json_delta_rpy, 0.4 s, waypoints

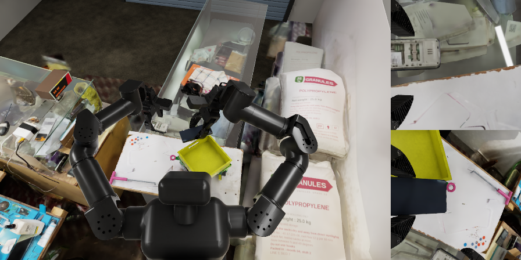R 403 -38 213, -17 44 -88, 95 32 -2, 58. L 556 160 62, -6 -15 -99, -93 36 0, 87. Camera -159 -7 1091, 55 -3 -84, -2 -100 3

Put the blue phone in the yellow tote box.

{"right": {"position": {"x": -44.9, "y": -18.8, "z": 15.2}, "rotation": {"roll": 1.2, "pitch": -0.5, "yaw": 7.6}, "grip": 0.16}, "left": {"position": {"x": 17.1, "y": 3.5, "z": -14.1}, "rotation": {"roll": 4.1, "pitch": -1.8, "yaw": 1.4}}}
